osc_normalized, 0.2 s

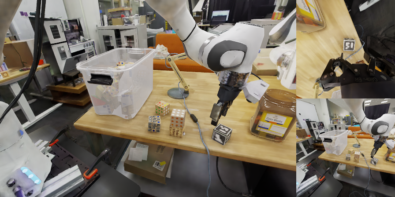R 540 -412 101, 0 7 -100, -98 18 1, 82. Camera -1 -468 486, 70 52 -49, 57 -82 -5

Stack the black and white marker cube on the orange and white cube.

[0.010, -0.027, -0.027, -0.013, 0.000, -0.022, -0.88]
